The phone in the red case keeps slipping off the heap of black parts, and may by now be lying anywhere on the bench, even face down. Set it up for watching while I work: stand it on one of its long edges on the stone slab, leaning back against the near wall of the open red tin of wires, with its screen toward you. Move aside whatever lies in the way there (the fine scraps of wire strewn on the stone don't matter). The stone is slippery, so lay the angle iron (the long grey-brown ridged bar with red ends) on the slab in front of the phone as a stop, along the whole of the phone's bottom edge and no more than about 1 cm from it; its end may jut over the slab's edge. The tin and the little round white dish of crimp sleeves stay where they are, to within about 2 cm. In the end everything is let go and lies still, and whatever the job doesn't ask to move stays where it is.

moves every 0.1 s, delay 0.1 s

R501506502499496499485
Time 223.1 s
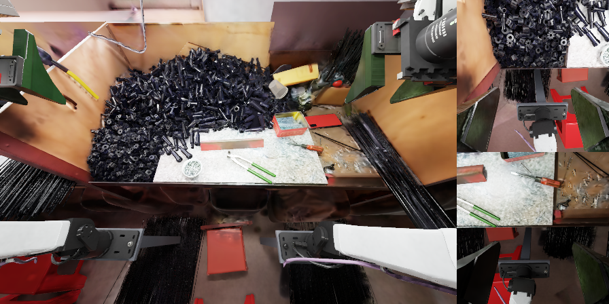C558 R573551316501588548600501496087 L397551318504589545600497497087

R501512504497492498485
R502527509495483496476
R503538514494474494484
R503547519493467494476
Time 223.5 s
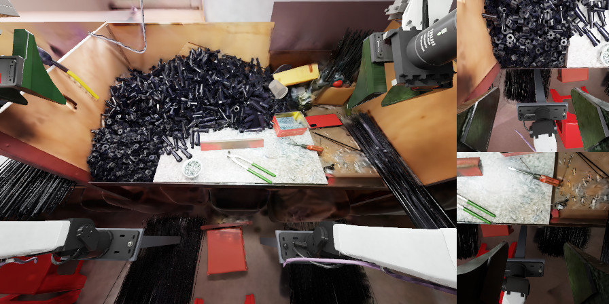C558 R573557316499591542600497507058 L397551318504589545600497497087

R503549523495463494484
R503550525497460494491
R503550525498459495500
R503550525499458495500
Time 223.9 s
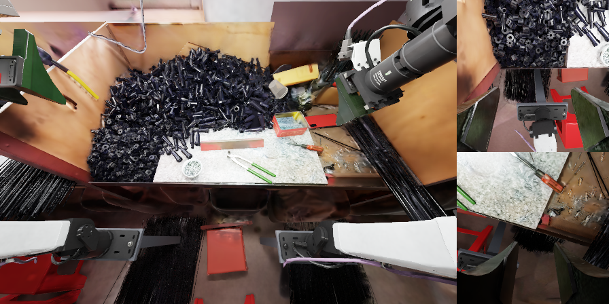C558 R574572320493594532593494537043 L397551318504589545600497497087

R503551525500458496500
R503552523501458496500
R503553523502458497500
R503553522502458497500
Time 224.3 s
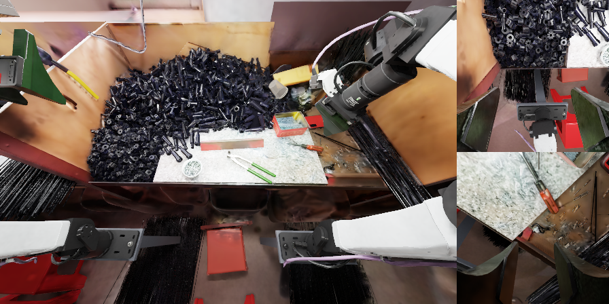C558 R576589325486596523571493571043 L397551318504589545600497497087

R503554522502459497500
R502549519502463498500
R501545515501468500500
R499534510500477502500
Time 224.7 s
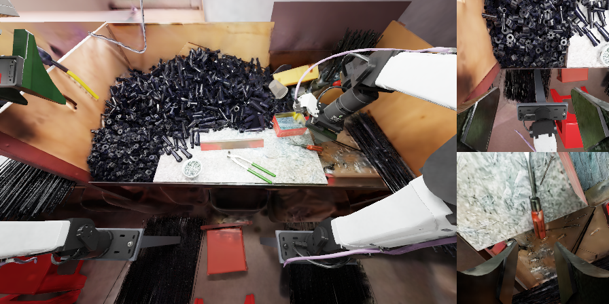C558 R577608331483597515536492593043 L397551318504589545600497497087

R498526504499485503500
R497518500498491503500
R496513496497495504500
R496510495497497504500
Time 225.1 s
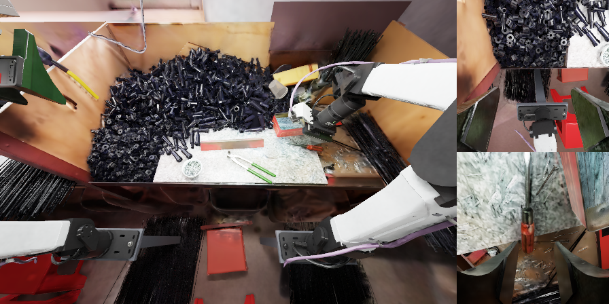C558 R578613334482597514524490597043 L397551318504589545600497497087

R496508494497499504500
R496507494497499504500
R495507493497499504500
R495507493497499505500
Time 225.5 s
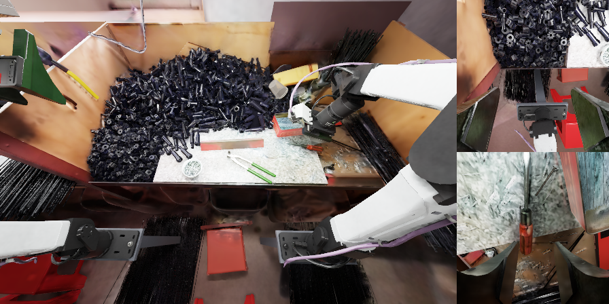C558 R578613334482597514523490597043 L397551318504589545600497497087

R496507493497500504500
R497505494497500503500
R498502495
R498500497
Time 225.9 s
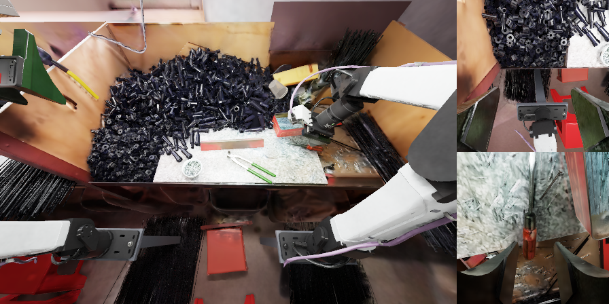C558 R577615333479597513523492597043 L397551318504589545600497497087

R499500496
R499500496
R500500496
R500500497
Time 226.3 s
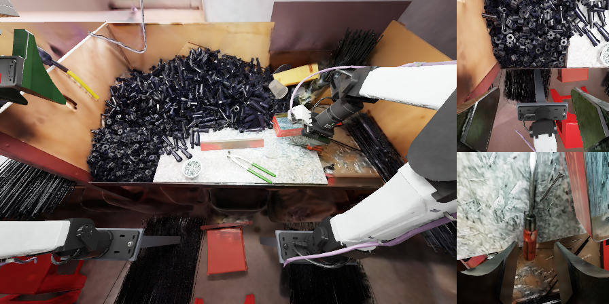C558 R577615333478597512523493597043 L397551318504589545600497497087

R500500498
hold
hold
hold
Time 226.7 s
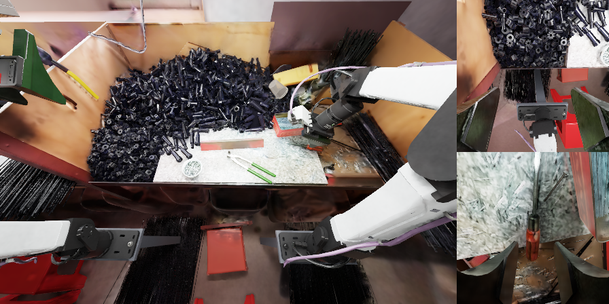C558 R577615332478597511523494597043 L397551318504589545600497497087

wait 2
R503501502
R505503502499501500500
R506505503499502500500
R505503504
R503502505500501500500
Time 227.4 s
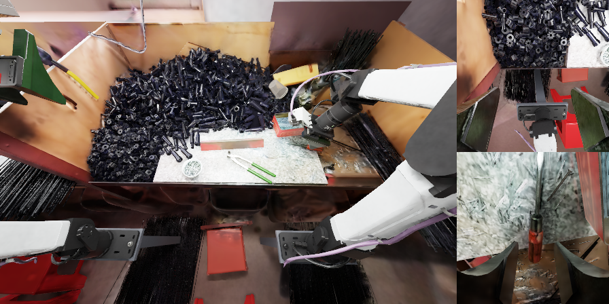C558 R578618331477597508524497597043 L397551318504589545600497497087

R502502505
R502503504499500500500
R502504504
R502505504499500500500
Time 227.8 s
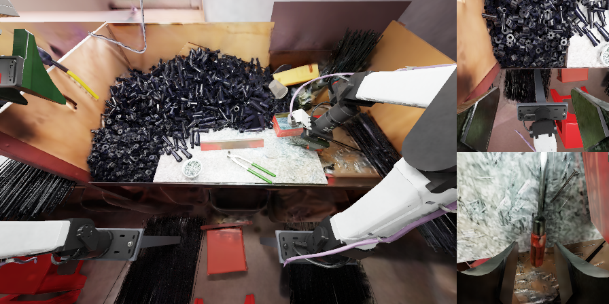C558 R578620330477597506524500597043 L397551318504589545600497497087

R501504504499500500500
R501504504
R501504504499500500500
R501504504
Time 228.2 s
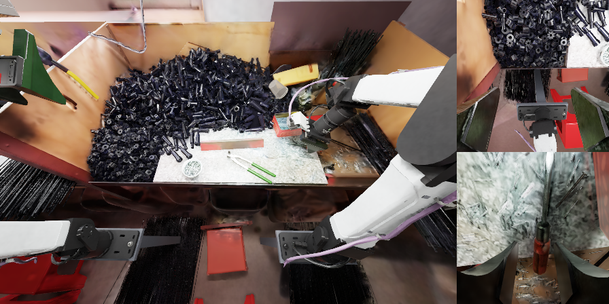C558 R578623330476597503525503597043 L397551318504589545600497497087

R501505504499500500500
R501504504
R501504504499500500500
R501504504
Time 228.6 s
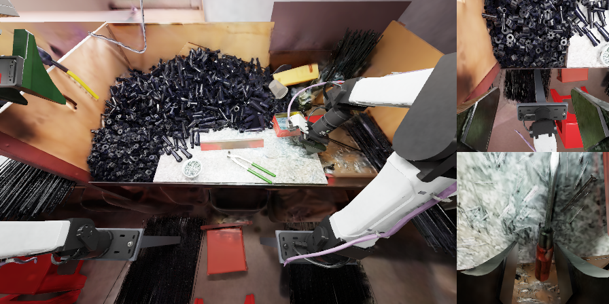C558 R577625329475597500524507597043 L397551318504589545600497497087

R501506503499500500500
R501508502498500500500
R500500500500500500500
hold
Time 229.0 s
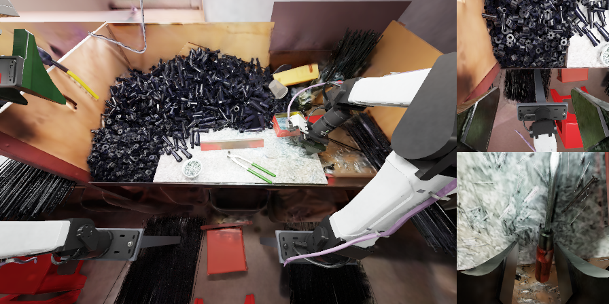C558 R577625329475597499524508597043 L397551318504589545600497497087

hold
hold
R500500500500500500460
R500500500500500500460
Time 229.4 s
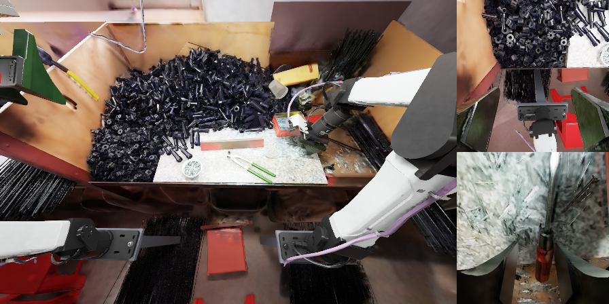C558 R577625329475597499524507597024 L397551318504589545600497497087

R500500500500500500477
R500500500500500500481
R500500500500500500481
R500500500500500500481
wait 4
R500493500
R500487500
R497474495502500500490
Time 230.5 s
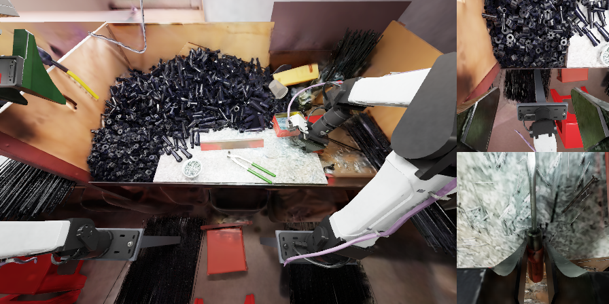C558 R577625329475597499524508597020 L397551318504589545600497497087

R494461490504500499490
R489461482508500498490
R483466473510500498490
R480486466507500499490
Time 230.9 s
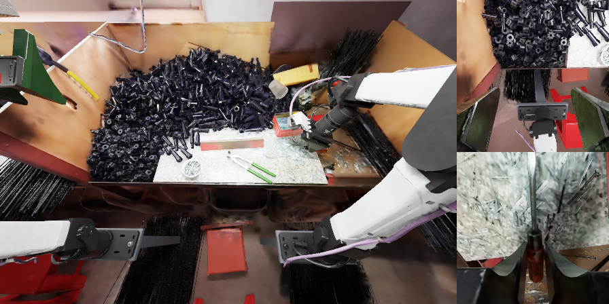C558 R576618322476597502525504597020 L397551318504589545600497497087

R480501472506500499490
R485511486504500499490
R490513497502501500490
R495509507503501500490
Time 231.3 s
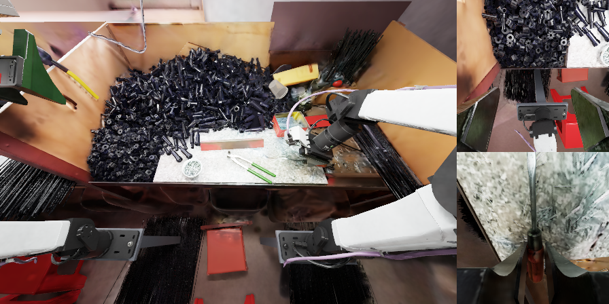C558 R571621311475597499524507597020 L397551318504589545600497497087

R496508508502501500490
R496508505
R495507504499501500490
R496503505
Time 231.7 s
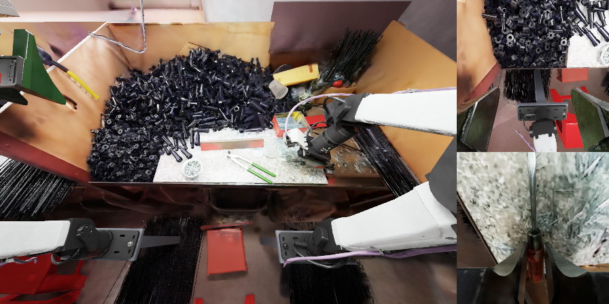C558 R571624311475597498524508597020 L397551318504589545600497497087

R496502506
R496499507
R496499508
R496499508
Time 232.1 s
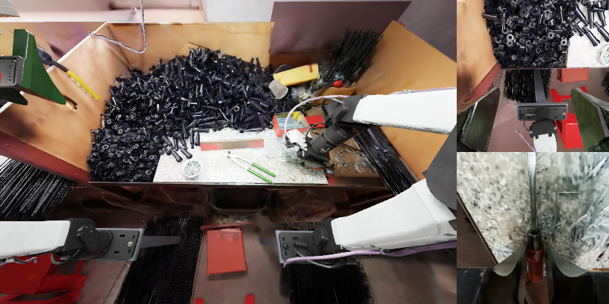C558 R571624310475597497525510596020 L397551318504589545600497497087

R497499508
R498498507
R500498506
R500498505
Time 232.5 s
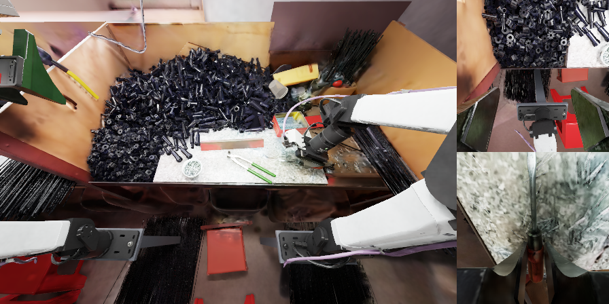C558 R570624311475597498525509596020 L397551318504589545600497497087

R500498504
R500498504
R501498503
R501498503
R501499502
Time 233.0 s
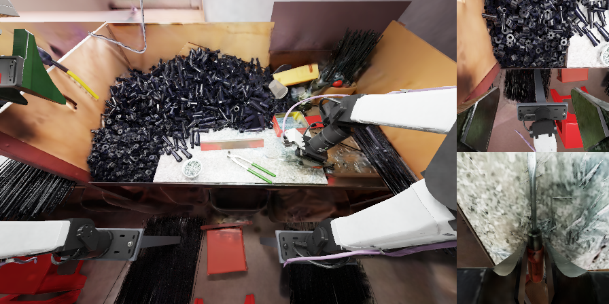C558 R570624312475597498525508596020 L397551318504589545600497497087

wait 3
R500502499
R500504498499500501490
R500504498499500501515
R500503498499499501515
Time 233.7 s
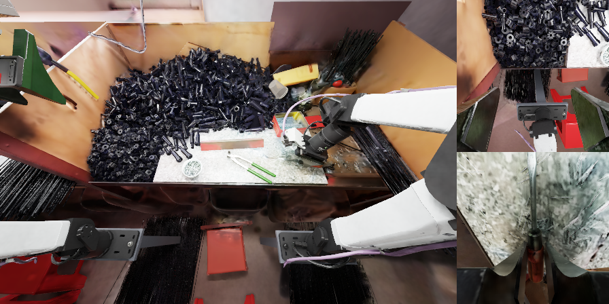C558 R570624312475597498525508596021 L397551318504589545600497497087

R500502498499499500513
R500501498
R500501498
R500501498
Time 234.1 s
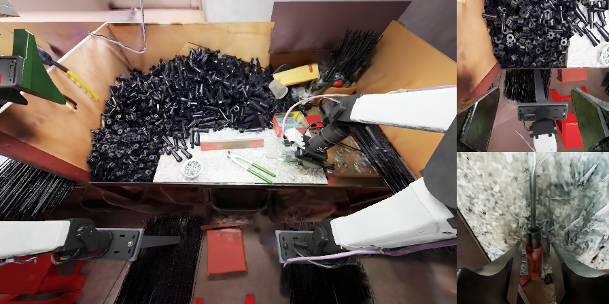C558 R570625312475597498525508596034 L397551318504589545600497497087

R500497499
R500493499
R500476503504503501500
R499459505507506502500
R497454513514514507500
R496453520520522511500
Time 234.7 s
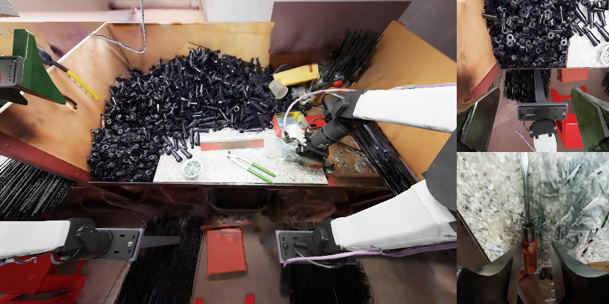C558 R570618316474596506527501596034 L397551318504589545600497497087

R497469525520527515492
R497483533520528518492
R496496537518526520491
R496501539517524521500
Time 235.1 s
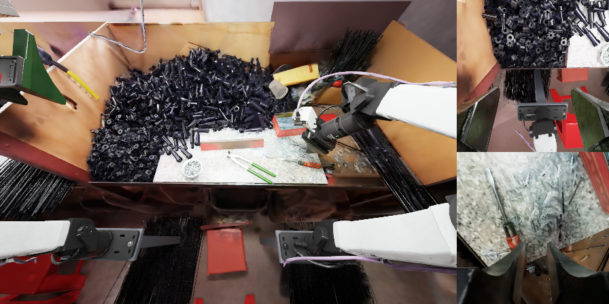C558 R569612324466589530551491585025 L397551318504589545600497497087

R497502544517521521500
R497506546515519522500
R497511542512515520500
R496512538510512517500
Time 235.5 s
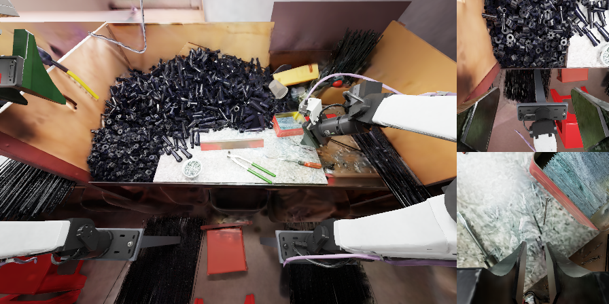C558 R568615335457577547568493573023 L397551318504589545600497497087

R497510527507509513500
R498510518504506509500
R499508509502504506500
R499506504501503505500
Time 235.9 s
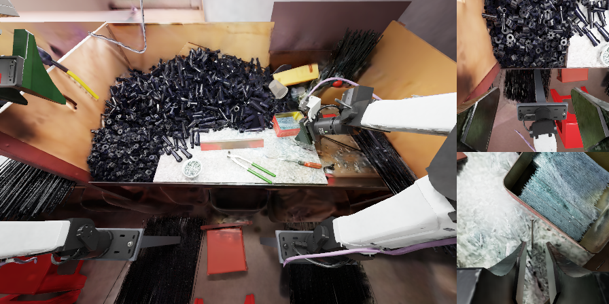C558 R568619342454572552573498568023 L397551318504589545600497497087

R500503502502502503500
R500501502502502503500
R500501501502502502500
R500502500501502502500
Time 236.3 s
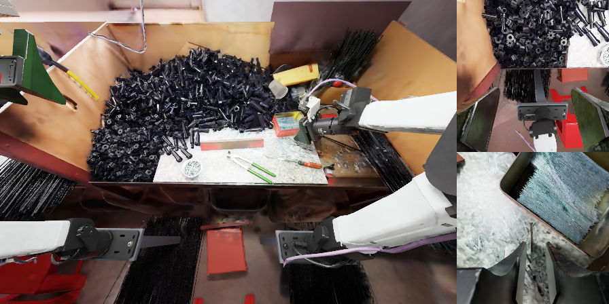C558 R567619342453571552573498568023 L397551318504589545600497497087

R500502500501502502500
hold
hold
hold
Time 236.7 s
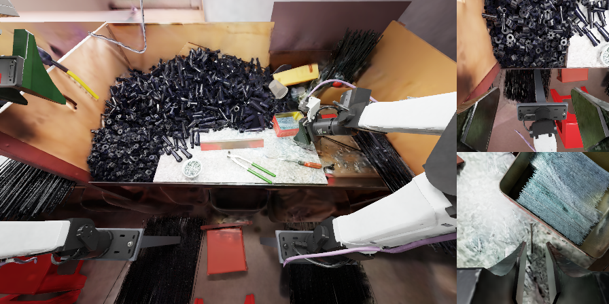C558 R567619342453571553574499567023 L397551318504589545600497497087

hold
hold
hold
hold
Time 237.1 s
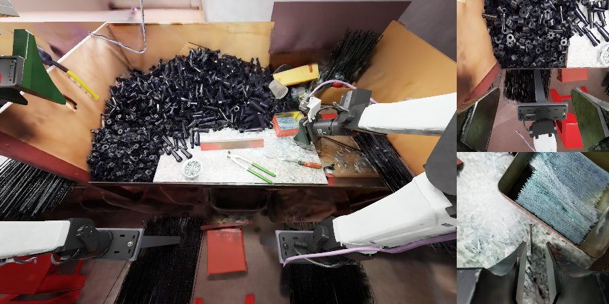C558 R567619342453570554575499567023 L397551318504589545600497497087

hold
R500502498499496500500
R499504497499493500500
R499506497498494501500
R498507497497495501500
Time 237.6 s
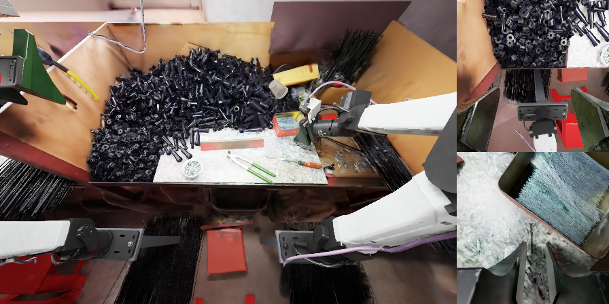C558 R567621342451570552573500568023 L397551318504589545600497497087

R498505498497496500500
R499505499497497500500
R499505499497497500500
R499505499497497500500
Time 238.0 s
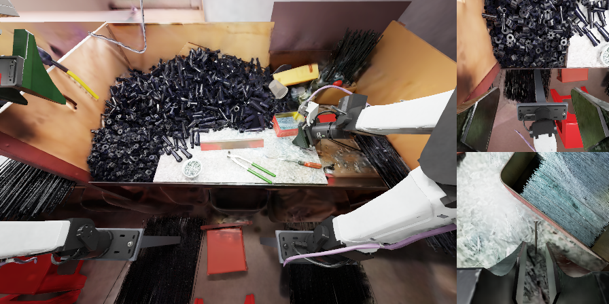C558 R567624341450571550572502569023 L397551318504589545600497497087

R499505499497498500500
R499508497496498500500
R500500500500500500500
hold
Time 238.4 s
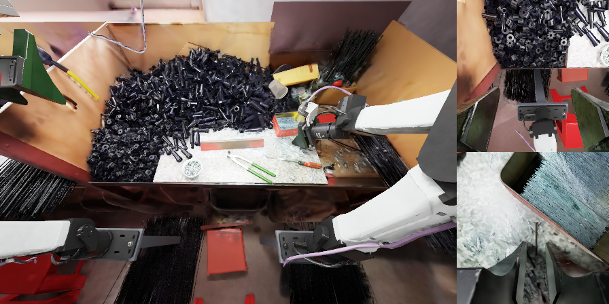C558 R567624341449570550572503570023 L397551318504589545600497497087

hold
hold
R500500500500500500478
R500500500500500500478
R500500500500500500490
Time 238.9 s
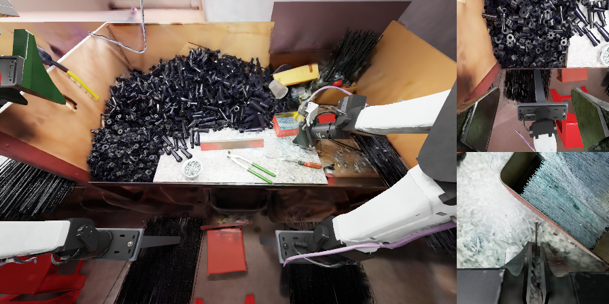C558 R567624341449570550572503570006 L397551318504589545600497497087

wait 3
R500493497
R500486495
R492475484499500501499
R483464473499500503499
R469463462498500506499
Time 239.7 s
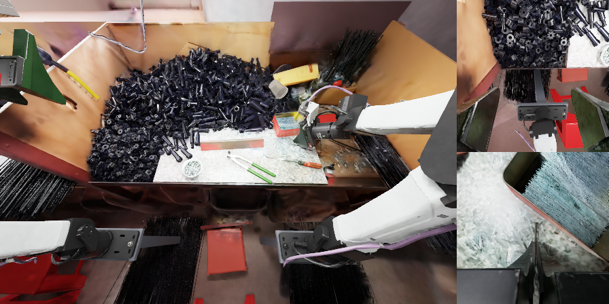C558 R566622340449570550572503570002 L397551318504589545600497497087

R456470456497499508499
R446483452495498510499
R442489452494498511499
R445492455496498511499
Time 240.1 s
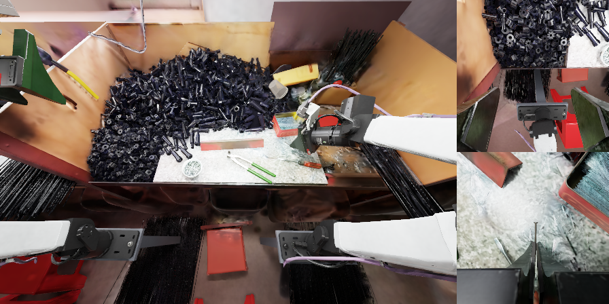C558 R552614324444567548571509570002 L397551318504589545600497497087

R447493459499498510499
R464499476506500501499
R480503492512502493499
R499508507512505488499
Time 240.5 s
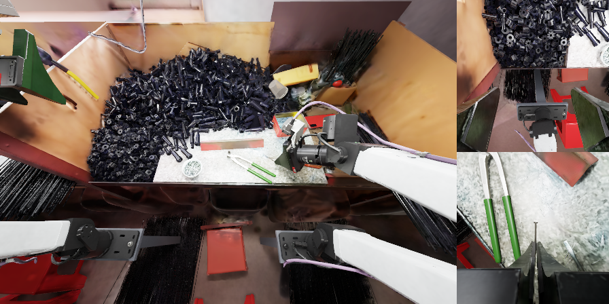C558 R538617310438565544567514573002 L397551318504589545600497497087

R509511513510507486499
R512509514506506489499
R509508511503504492499
R506507508501503494499
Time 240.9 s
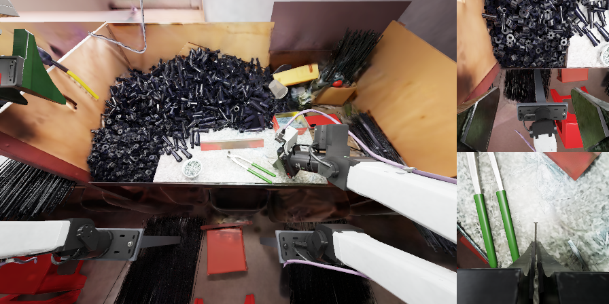C558 R540621311446569549571506570002 L397551318504589545600497497087

R503505506501502496499
R502501505502501497499
R501499505502501497499
R501499505502501497499
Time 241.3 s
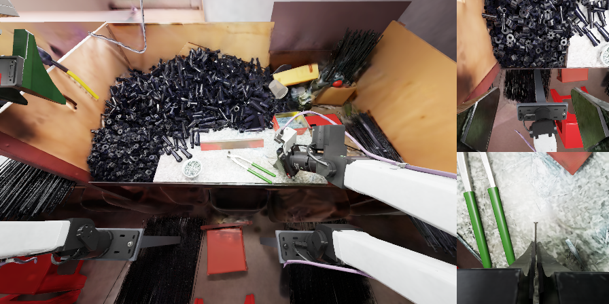C558 R540623311448570548572505570002 L397551318504589545600497497087

R501498505502501497499
R501498505503500497499
R501498504502500498499
R501498504
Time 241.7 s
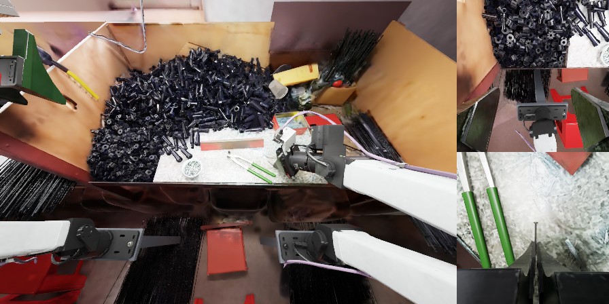C558 R540623311449571549572504570002 L397551318504589545600497497087

R501498503
R500498502
R500498502
R500498502
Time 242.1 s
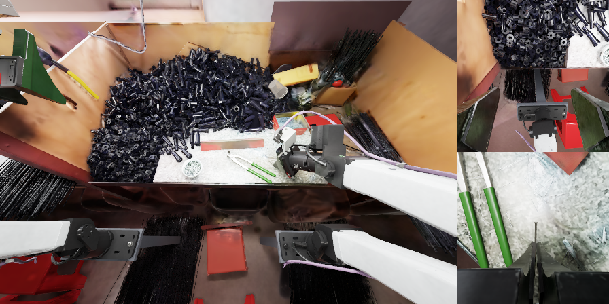C558 R541623312450571550572503569002 L397551318504589545600497497087

R500498502
R500498502
R500498502
R500498502
R500498502
R500498502
R500498502
R500498502
R500498502
R500498501
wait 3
R499502499
R500504498499500500499
R500503498499500500514
R500503498499500500513
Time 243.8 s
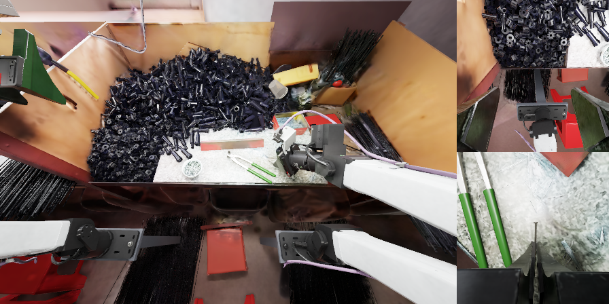C558 R541623312450571550572503569004 L397551318504589545600497497087

R500503498499500500510
R500503498
R499503498
R500503499
R500499499
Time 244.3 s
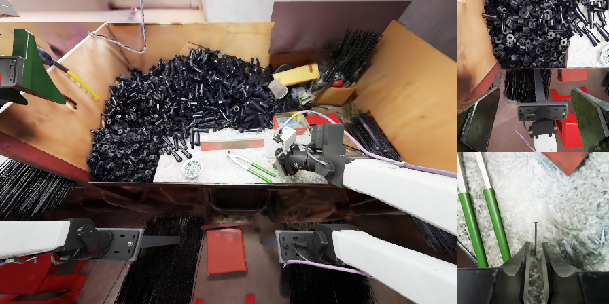C558 R541623312450571549572503569014 L397551318504589545600497497087

R500495500
R497483502497503502500
R494471503494506503500
R487470505485515506500
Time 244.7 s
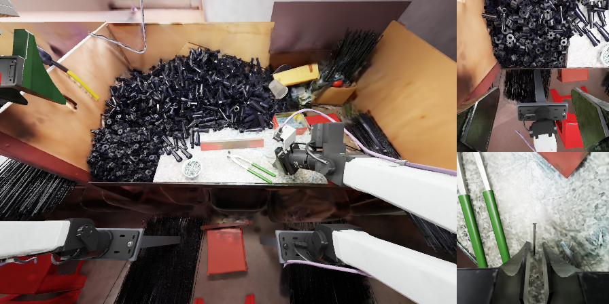C558 R540619314449570550572504569014 L397551318504589545600497497087

R481476502476523508500
R480488499468530509517
R482499497464536508517
R484505498464540506527
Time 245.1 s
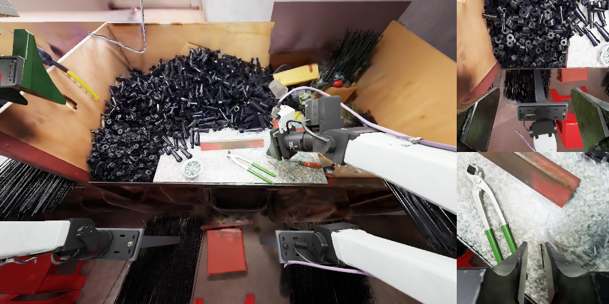C558 R533610320451573547581518556025 L397551318504589545600497497087

R485504500465542503518
R486504504468544501527
R488503506470546500517
R489505505472547498510
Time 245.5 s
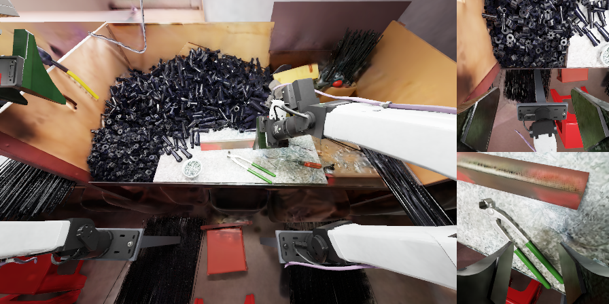C558 R524609326463584539593535512063 L397551318504589545600497497087

R489506504473548497500
R489507504475548496500
R490508504477548495500
R492509503478549493500
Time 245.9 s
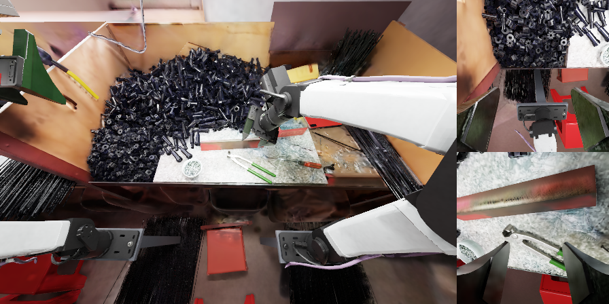C558 R518609331475591534590534473063 L397551318504589545600497497087

R493509503479549492500
R494510502481550492500
R496510500483550492500
R498511497484549491500
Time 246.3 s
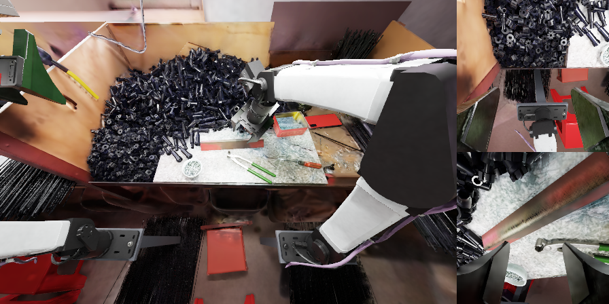C558 R510610338490596526566526430063 L397551318504589545600497497087

R499511497486548491500
R502512495487545491500
R505513493488542490500
R508513491489536490500
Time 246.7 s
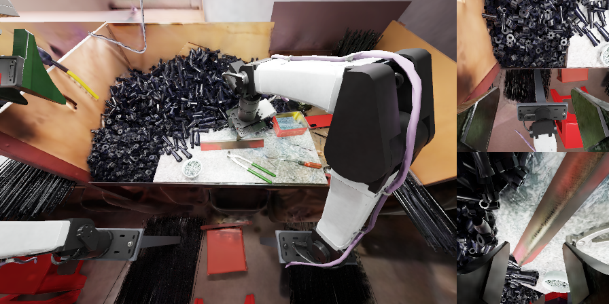C558 R505612342500598520533519407063 L397551318504589545600497497087

R510514489491531489500
R512516486491524489500
R514518486491518489500
R515517486491512489500
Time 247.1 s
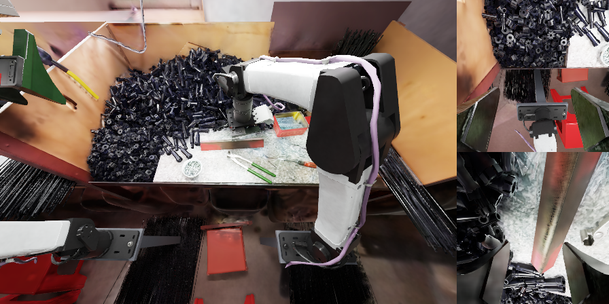C558 R503615343506599515510514402063 L397551318504589545600497497087

R515515486492508490500
R515510485493505490500
R514507485494504491500
R514506485494503491500
